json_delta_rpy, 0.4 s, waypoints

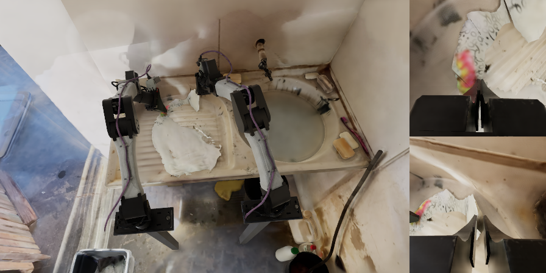R 587 -4 12, 66 38 -64, 29 -92 -25, 10. L 525 166 -36, 24 -69 -68, -38 -71 59, 0. Camera -184 13 894, 50 -3 -86, -8 -100 -2

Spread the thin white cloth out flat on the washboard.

{"right": {"position": {"x": 6.6, "y": -14.2, "z": -24.7}, "rotation": {"roll": -2.7, "pitch": 1.0, "yaw": -2.6}, "grip": 0.00}, "left": {"position": {"x": 17.1, "y": 6.1, "z": -4.6}, "rotation": {"roll": 1.5, "pitch": -4.8, "yaw": -1.0}}}
